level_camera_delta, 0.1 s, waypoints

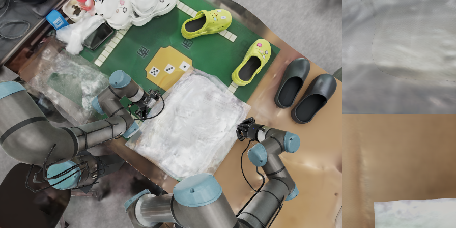R 324 1118 122, -43 85 30, -57 0 -82, 0. L -81 1129 198, 41 87 -27, -55 0 -83, 88. Camera 1138, 0 99 16, 100 0 0

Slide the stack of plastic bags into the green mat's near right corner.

R498502501500499500499 L500499496500499500499
